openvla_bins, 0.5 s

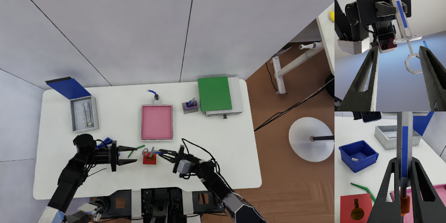R -23 169 706, -95 -31 6, 31 -95 -1, 14. L -133 170 680, 98 1 21, 3 -100 -9, 41. Camera 960, -1 -20 -98

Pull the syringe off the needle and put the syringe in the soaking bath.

128 134 118 142 117 110 0 147 127 120 127 133 146 104
